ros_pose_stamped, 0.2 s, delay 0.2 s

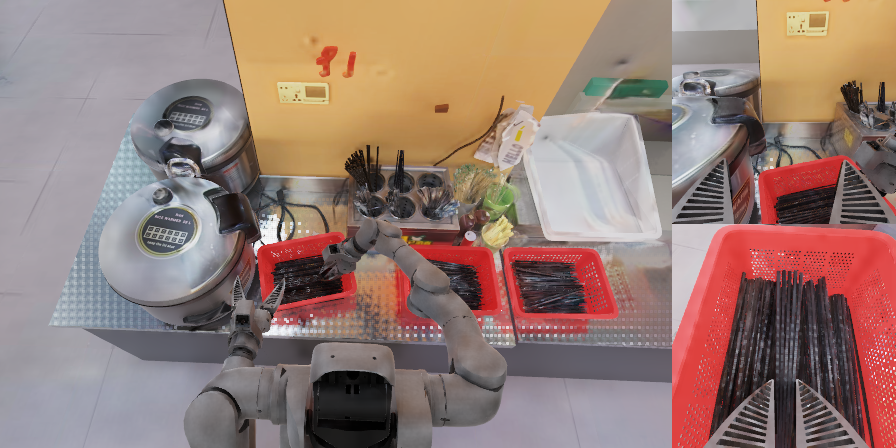R 496 92 72, -11 51 -86, 96 27 3, 19. L 341 258 380, 93 -1 -36, -1 -100 -2, 119. Camera -102 16 1478, 50 3 -86, 4 -100 -1
right_pose: {position: {x: 0.4959, y: 0.0924, z: 0.0719}, orientation: {x: -0.579, y: -0.770, z: -0.174, w: 0.204}}
right_gripper: {position: 0.0190}
left_pose: {position: {x: 0.3406, y: 0.2576, z: 0.3796}, orientation: {x: -0.825, y: 0.011, z: -0.565, w: 0.003}}
left_gripper: {position: 0.1190}

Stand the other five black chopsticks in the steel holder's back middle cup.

right_pose: {position: {x: 0.4964, y: 0.0880, z: 0.1252}, orientation: {x: -0.582, y: -0.768, z: -0.178, w: 0.201}}
right_gripper: {position: 0.0118}
